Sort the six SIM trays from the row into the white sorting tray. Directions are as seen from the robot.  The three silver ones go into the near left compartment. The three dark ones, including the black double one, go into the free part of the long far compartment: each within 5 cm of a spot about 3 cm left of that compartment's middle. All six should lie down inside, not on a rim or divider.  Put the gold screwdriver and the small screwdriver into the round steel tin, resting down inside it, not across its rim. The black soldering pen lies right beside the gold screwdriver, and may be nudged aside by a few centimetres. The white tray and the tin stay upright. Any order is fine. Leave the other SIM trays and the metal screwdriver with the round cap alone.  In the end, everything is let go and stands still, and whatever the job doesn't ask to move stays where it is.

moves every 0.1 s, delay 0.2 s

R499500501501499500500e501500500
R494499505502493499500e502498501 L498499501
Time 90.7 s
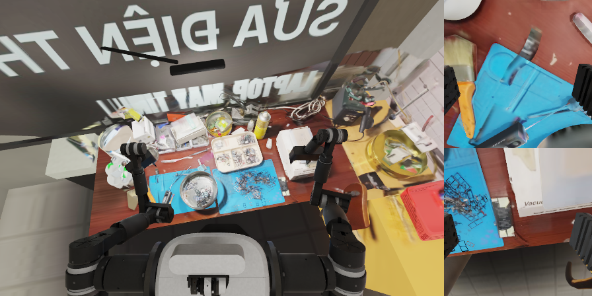C564 R598760355500600499600500500080e613754304 L386787355503600502577496564080e403767291

R489500509504487496500e504496501 L498499501
R484501512506482494500e508495501
R480502513507478494500e511493501
R475504511507473493500e514492501
R470508509507470492500e516490501
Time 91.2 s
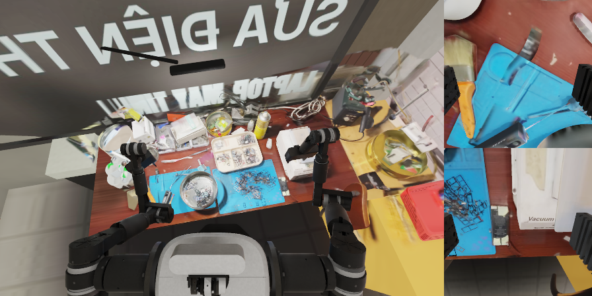C564 R592762360506599508597492525080e617752304 L386787355503600502577496564080e403767291

R467513503505468492500e518489500
R465518496503465493500e520488500
R465524488502464493500e522487499
R467530478500465493500e523485498
R471534469497466494500e523484498
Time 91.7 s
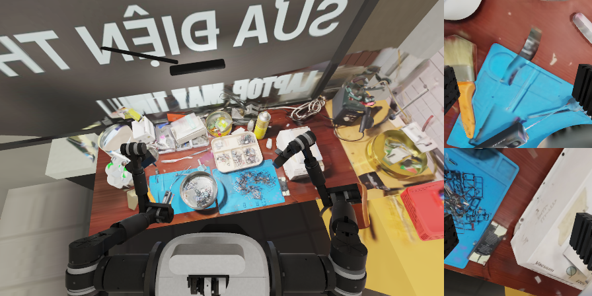C564 R573770361508597523562477575080e626747303 L386787355503600502577496564080e403767291

R476538461495467495500e523484497
R483538456493470497500e523483497
R490537451492473498500e522483496
R496535448491476498500e520484496
R501531450491479498500e517485497
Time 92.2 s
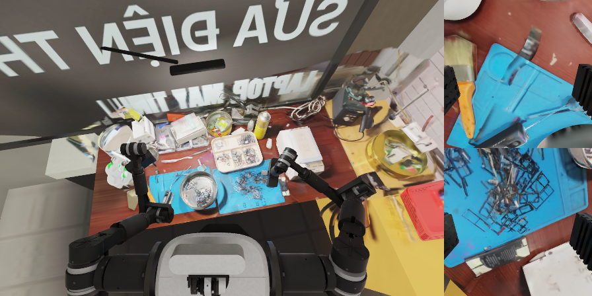C564 R561790339502599517508483598080e638739302 L386787355503600502577496564080e403767291

R505525455492483499500e515487497
R505519462493487499500e512489497
R505513471494491499500e508492499
R503507484496495500500e505495499
R501502495e502498500
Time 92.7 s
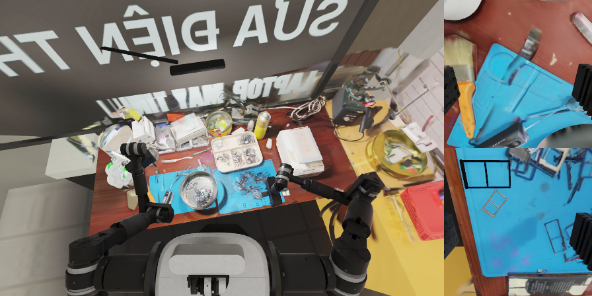C564 R562803317501600502480498598080e646733300 L386787355503600502577496564080e403767291

hold
R498499500
R498499500
R498499500
hold
R499502500500499500460
R499504499500500500460
R499505499500500500475
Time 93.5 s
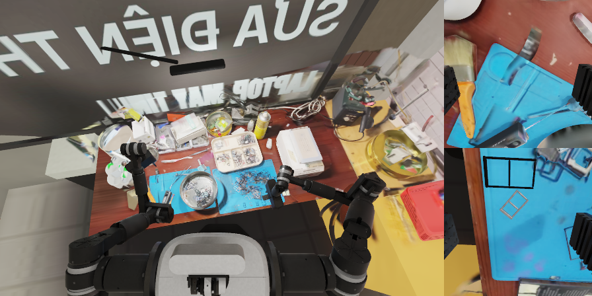C564 R563804315501600501478499598064e647732300 L386787355503600502577496564080e403767291

R499505499500499500493e501492505
R499504499e501489507
R501503501
R500503500
R499503500
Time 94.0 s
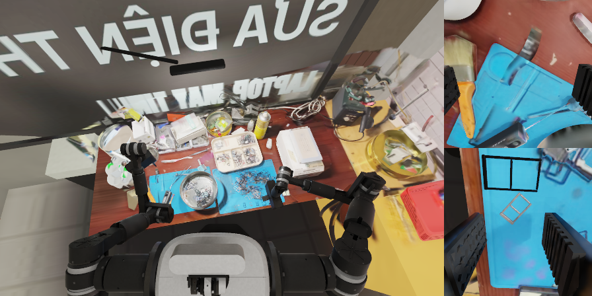C564 R562806315501600501477499597039e647730301 L386787355503600502577496564080e403767291

R499502500e500491506
R500502499e501488507
R501502501
hold
R499502500
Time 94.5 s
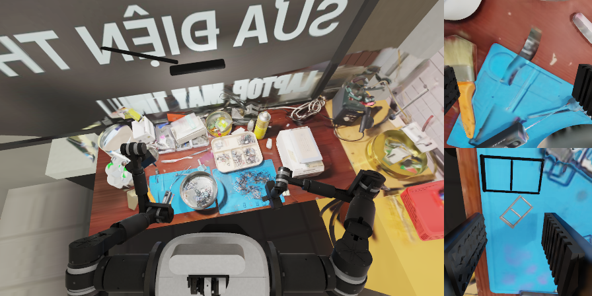C564 R562808315501600501477499597039e647728303 L386787355503600502577496564080e403767291

R499502499
R499502499e500490506
R500503500e500488508
R501502502
R500502500
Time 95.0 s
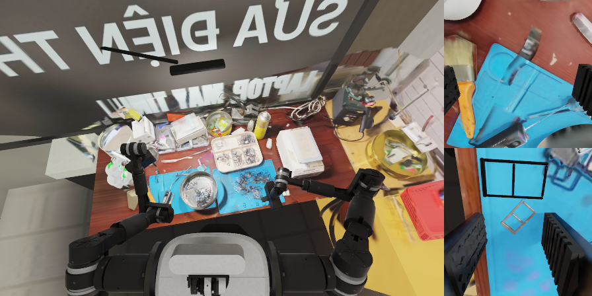C564 R562809315501600501477499597039e647726304 L386787355503600502577496564080e403767291

hold
Re499494504
Re499493504
hold
hold
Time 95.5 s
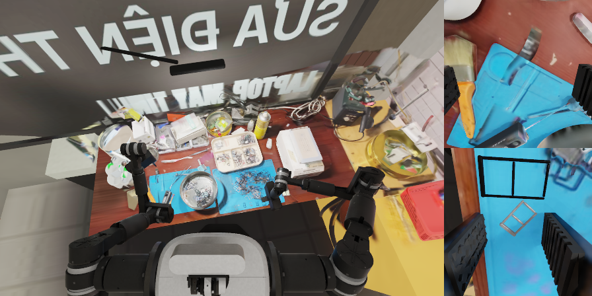C564 R562810315501600501477499597039e646724305 L386787355503600502577496564080e403767291

hold
R500502500
R500504500
R500503500
R500502500
R500502500e499490506
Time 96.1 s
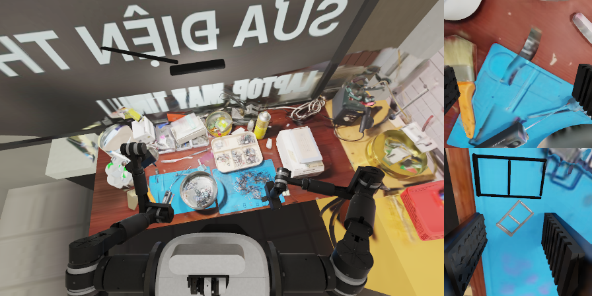C564 R562810315501600501477499597039e646723306 L386787355503600502577496564080e403767291

Re498488507
R501500501501500500492
R500500500500500500492
R500500500500500500484
R500500501500500500487
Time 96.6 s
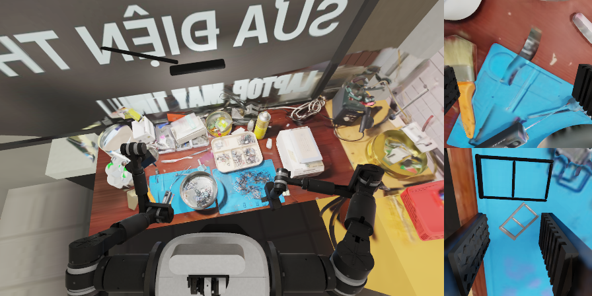C564 R562811314500600501477499597033e646721307 L386787355503600502577496564080e403767291

R500500500500500500495
R500500500500500500495
hold
R500494500500500500506
R500488500
R500486501
R500486501e500484507
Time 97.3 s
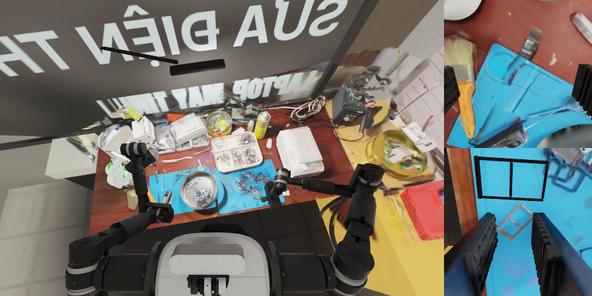C564 R562809314500600501477499597024e646720308 L386787355503600502577496564080e403767291

R500488501e499483508
R500494502
R500498501
hold
hold
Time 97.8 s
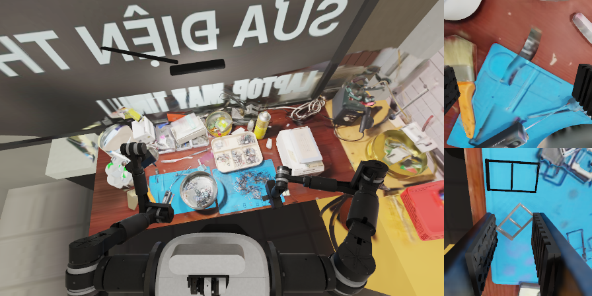C564 R562805315500600501477499597024e645716310 L386787355503600502577496564080e403767291

R495499508501502500500e495501503
R484497529504509500500e483505510
R469491555507518500500e468509518
R453484572509526501500e452511524
R440475579509532503500e439511527
R433468577506536505500e429510526
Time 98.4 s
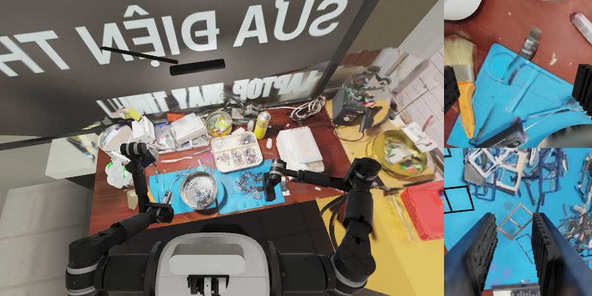C564 R552801336503599510504490599024e633718316 L386787355503600502577496564080e403767291

R429463567503539507500e423508522
R429464550499540507500e420504517
R432466532496538507500e422501511
R438471515493533505500e428498505
R448477502491527504500e439496501
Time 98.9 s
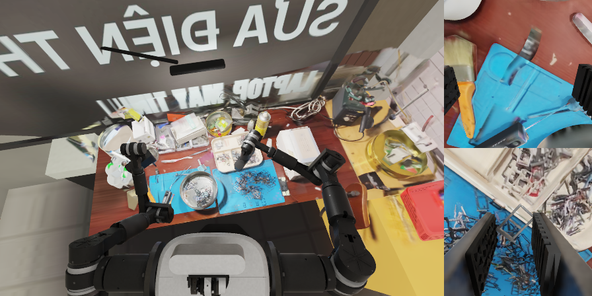C564 R519784367503599512572490569024e598721325 L386787355503600502577496564080e403767291

R459483495493519503500e454496498
R475491495495511502500e473497498
R489496497498504501500e489498499
R497498499
hold
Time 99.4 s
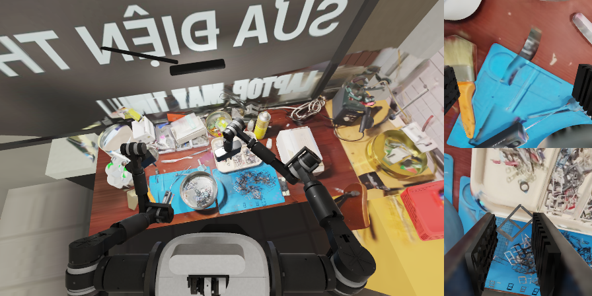C564 R502777367501600500590499544024e576721326 L386787355503600502577496564080e403767291

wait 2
R500520502500504500500e500510496
R500565502500514501500e498530487
R502597496499520500500e497545478
R505583489498515499500e496537480
R503538490498506499500e499517490
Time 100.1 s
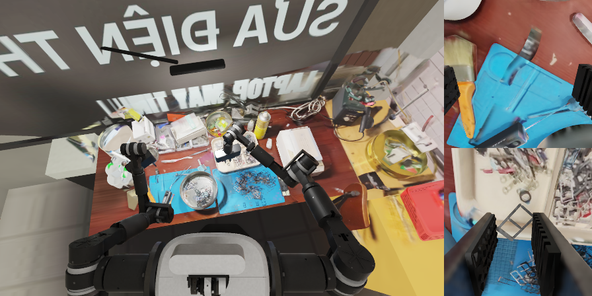C564 R503799369501600502597499526024e575727323 L386787355503600502577496564080e403767291

R500508496
hold
hold
hold
R500500499500500500514
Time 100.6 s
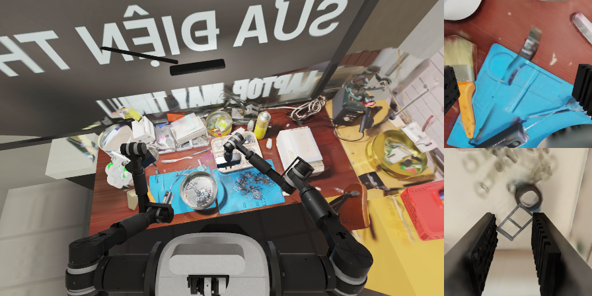C564 R503809366502600500598499521024e574735319 L386787355503600502577496564080e403767291

R500499500500500500510
hold
hold
hold
hold
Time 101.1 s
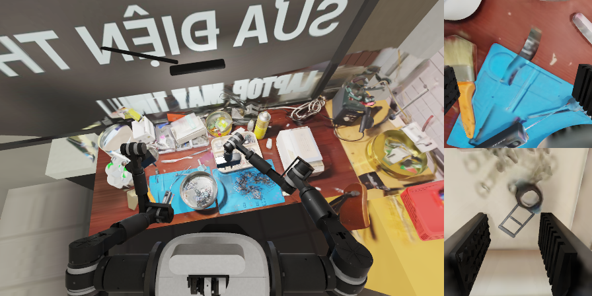C564 R503809366501600500598499521034e575733320 L386787355503600502577496564080e403767291

R500479501500501501500e505491506
R502433499e515470518
R509403496e521453525
R511420496e518459520
R507464500e508480509
R503492502
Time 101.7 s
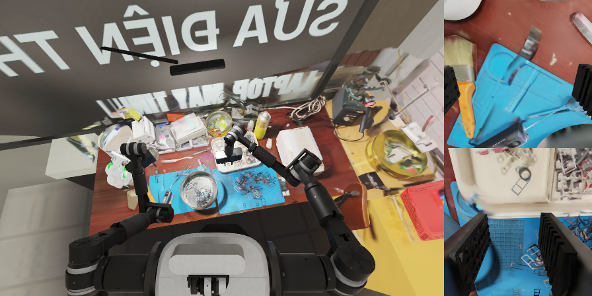C564 R504778363500600499598500520034e579723325 L386787355503600502577496564080e403767291

R500500500
hold
hold
R503502501501500499500e503499501
R511507501505500499500e515498502
R522515498508500499500e532497502
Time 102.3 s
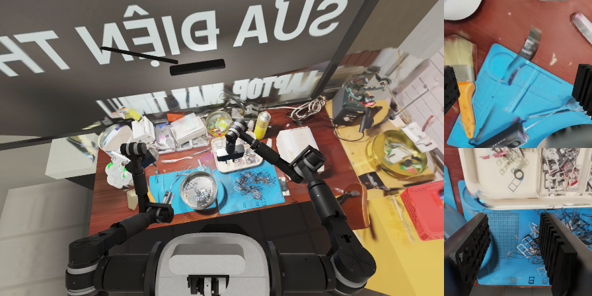C564 R505777363501600500598499520034e585719327 L386787355503600502577496564080e403767291

R534523491509500498500e546495501
R544530480509499498500e556492499
R554537463505498499500e564489495
R561541446e566486491
R567541430496499499500e564484488
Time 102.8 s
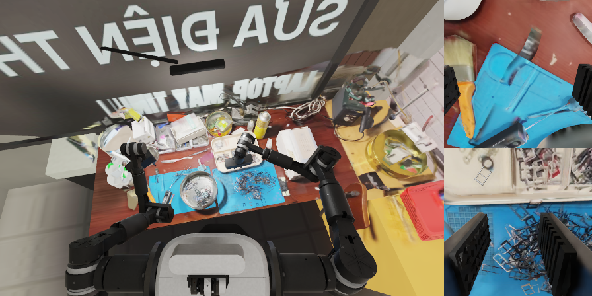C564 R522790354501599514598496521034e605715326 L386787355503600502577496564080e403767291

R566535422492501499500e558483485
R560527424491502499500e549484484
R547517436491502499500e537487486
R530508459494501500500e523492491
R513503485e510496496
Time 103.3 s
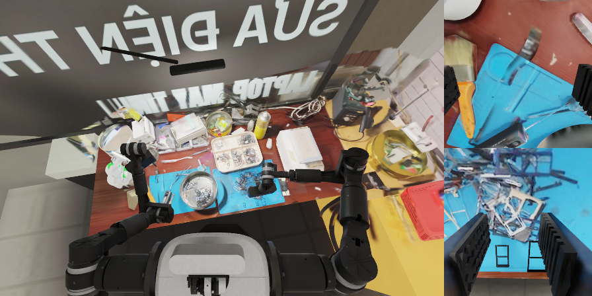C564 R552806315501600501598499518034e631709321 L386787355503600502577496564080e403767291

R504501498
hold
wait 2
R500504501e498502500
R501511501500501500500e498507499
R501512501e499508499
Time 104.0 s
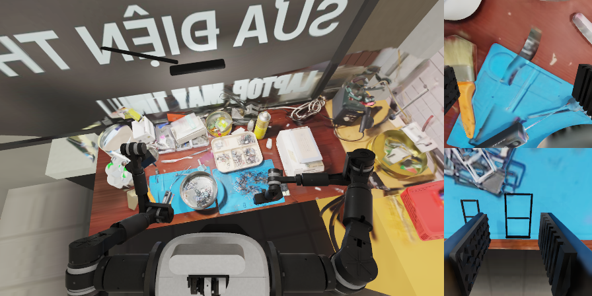C564 R555807312500600500598500518034e636707319 L386787355503600502577496564080e403767291

R501507500e499505499
hold
hold
hold
hold
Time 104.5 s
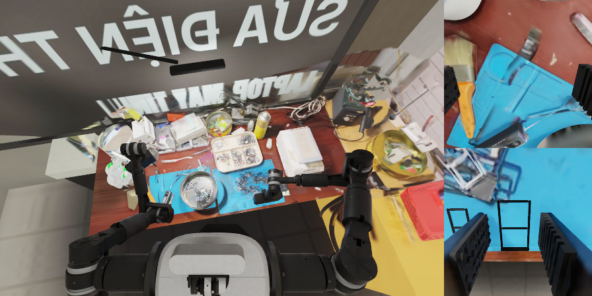C564 R555810312500600499599500517034e636709318 L386787355503600502577496564080e403767291

R500501500
R500503500
R500502500
R500502499
Re496494504
R500501500e495492505
R501500502501500499492
R500500501501501499492
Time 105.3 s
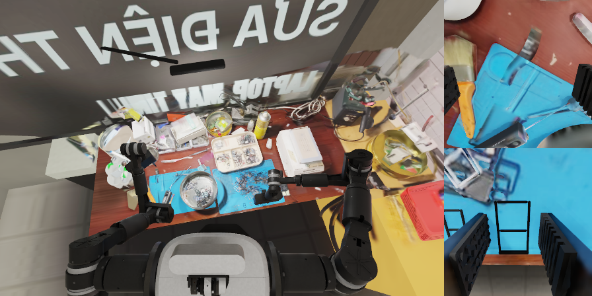C564 R555811312500600499599500517034e635708319 L386787355503600502577496564080e403767291

R499500499500500500486
R500501499500500500488
R501501500500500500495
hold
hold
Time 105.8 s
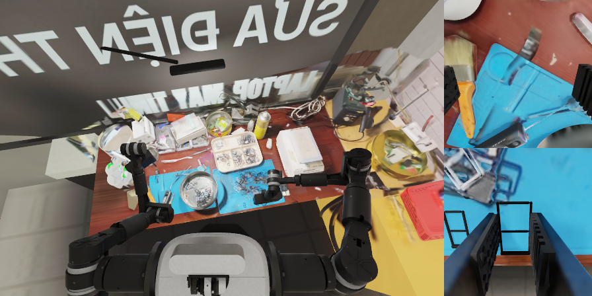C564 R555811312501600500599499517021e635707320 L386787355503600502577496564080e403767291

R500494500500501500506
R500488500
R499486501
R500486501
R500489501
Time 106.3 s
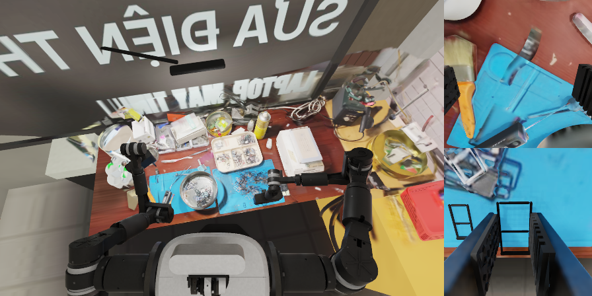C564 R555808312501600499599499517021e635705320 L386787355503600502577496564080e403767291

R500495501e497489504
R500499501e496492504
R501499502
hold
hold
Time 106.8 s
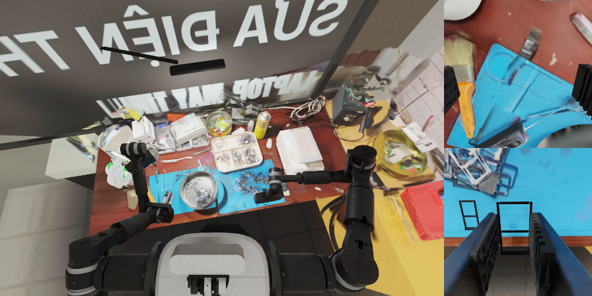C564 R556805312501600500599499517021e634702321 L386787355503600502577496564080e403767291

hold
R494500509502499501500e496502502
R477498535506498502500e488508504
R457493567512497504500e477515508
R440485592516496506500e467521510
R434475606517497506500e459525510
R438470609515500505500e453527508
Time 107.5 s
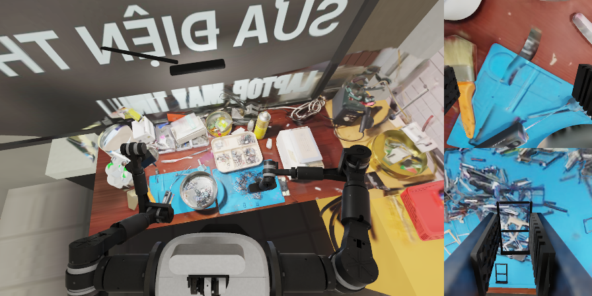C564 R540801339495599516598501522021e625707323 L386787355503600502577496564080e403767291

R447469604512503504500e449528506
R461474591508505503500e448527503
R475483572504505501500e450525500
R485495551499505500500e453521497
R492506532496504499500e460517496
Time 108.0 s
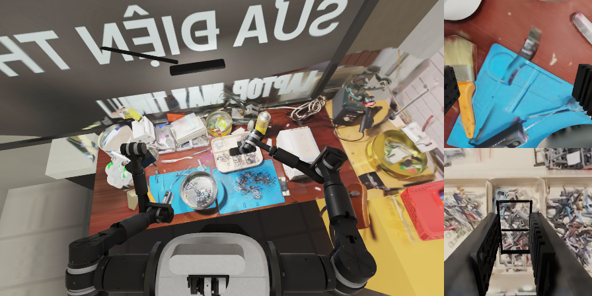C564 R518787392494592538598499519021e602719326 L386787355503600502577496564080e403767291

R496509518495503500500e470512496
R497508506496502500500e483507497
R498504501e493503499
R498501499
hold
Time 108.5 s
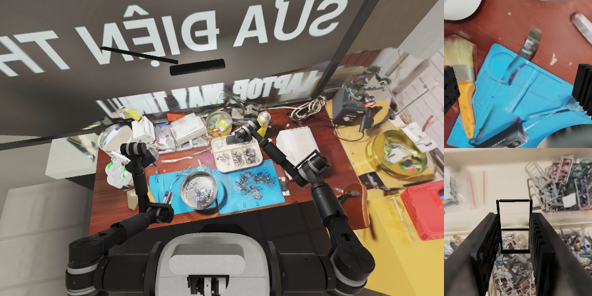C564 R517790402497595532599498515021e587726325 L386787355503600502577496564080e403767291

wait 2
R497510507501500501500e494506497
R492532519503500502500e480518491
R491552519503500501500e470526485
R492548508502500500500e475522486
R494524498e489511493
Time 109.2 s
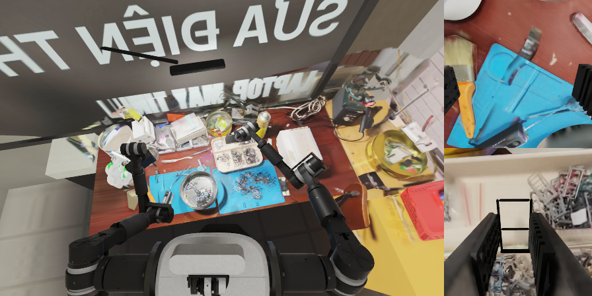C564 R515802409496593537599498515021e582730323 L386787355503600502577496564080e403767291

R497506496
hold
hold
hold
R500499500500500500514
R500499500500500500508
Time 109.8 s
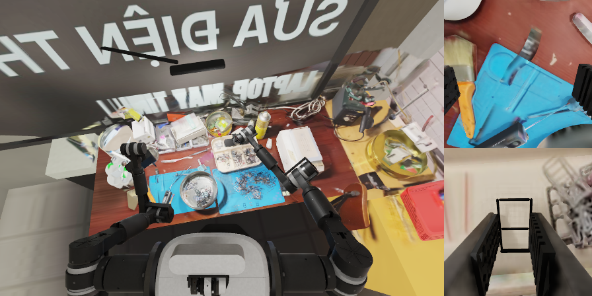C564 R514808408496593537599499515021e577735320 L386787355503600502577496564080e403767291

hold
hold
hold
hold
R501486498499500500500e506494504
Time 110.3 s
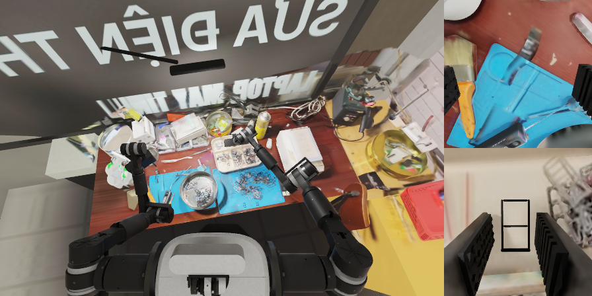C564 R514808408496593537599499515029e579733321 L386787355503600502577496564080e403767291

R503457490497501501500e518482512
R508439482496500499500e528473516
R509451484498498498500e524476513
R506478495e512489506
R503495501
hold
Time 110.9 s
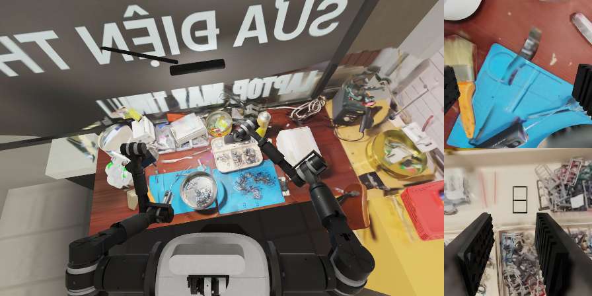C564 R515787401495595532599499517029e586726325 L386787355503600502577496564080e403767291

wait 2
R499499498e503499500
R497496491502500501500e510497501
R494494480504499502500e520494502
R494498466503497502500e529490503
R499506449501496501500e535486503
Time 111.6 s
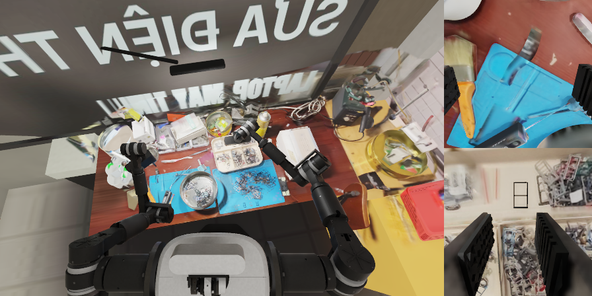C564 R513786396494594534599501516029e591724325 L386787355503600502577496564080e403767291

R508516430498495500500e540484502
R521526412493495499500e543481500
R537533399488497497500e544479498
R551533392486498495500e542479496
R560529393484500494500e539480495
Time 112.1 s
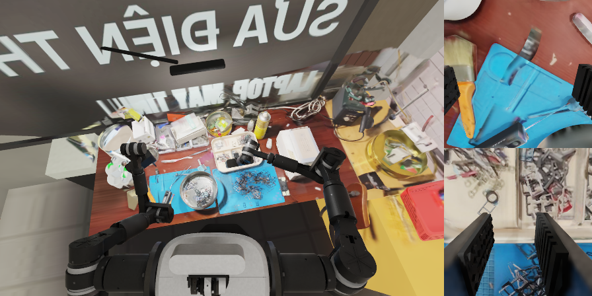C564 R519797355490597524598504521029e610716326 L386787355503600502577496564080e403767291

R561522405485501493500e532482495
R552513427488502493500e524486496
R533506456493501495500e513491497
R513502484497500498500e505496499
R502500497
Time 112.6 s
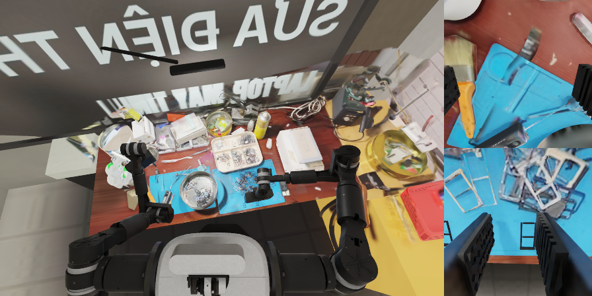C564 R545806311501600500598499518029e624708324 L386787355503600502577496564080e403767291

hold
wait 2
R500504501e501502499
R501511501e500507498
R501512500e500507498
R501507499e500504499
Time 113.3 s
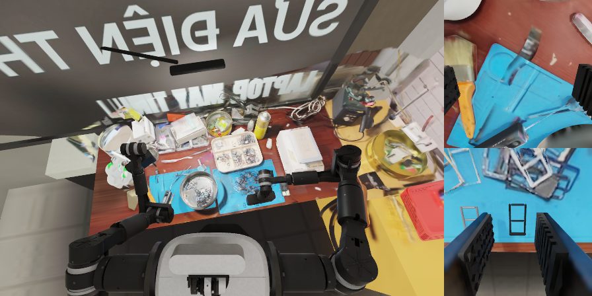C564 R545808311501600500598499518029e625708324 L386787355503600502577496564080e403767291

R501502499
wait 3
R500501500
R500503501
R499503500
hold
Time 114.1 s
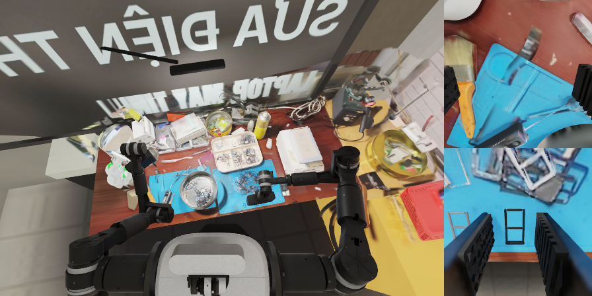C564 R546810311501600500598499518029e625710323 L386787355503600502577496564080e403767291

R500501500
R501502500
R501501500500501500492e498494503
R500500500500501500492e497493503
R500500501501500500484
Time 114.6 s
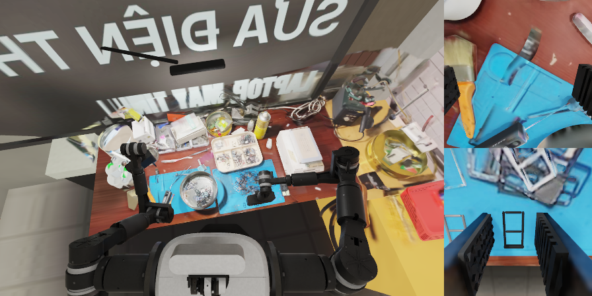C564 R546811311501600499598500517025e625710323 L386787355503600502577496564080e403767291

R500500501500500500486
R500500500500500500495
hold
hold
hold
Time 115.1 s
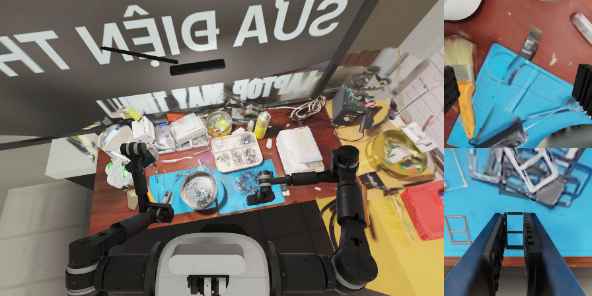C564 R546811311501600500598500517013e625708324 L386787355503600502577496564080e403767291

R500494500500500500506
R500488500
R499486501
R499486501
R500488501
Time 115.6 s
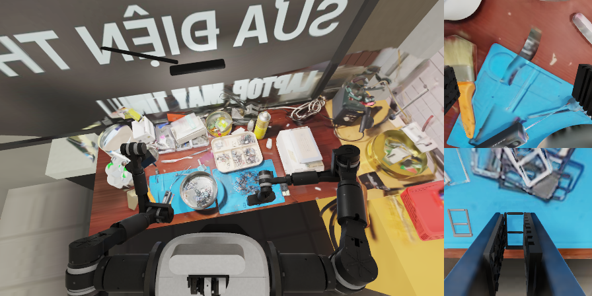C564 R546808310501600500598499518013e625706324 L386787355503600502577496564080e403767291

R500494501e498489503
Re497492503
hold
hold
hold
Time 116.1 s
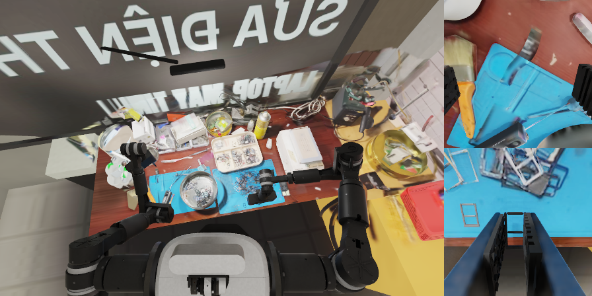C564 R546805311501600500598499517013e624703325 L386787355503600502577496564080e403767291

R494500507501500501500e497501501
R480498526505498503500e491506502
R462493551509497505500e483512503
R447487570512497506500e475517504
R440481585515498507500e468521504
R439475592515499507500e464523503
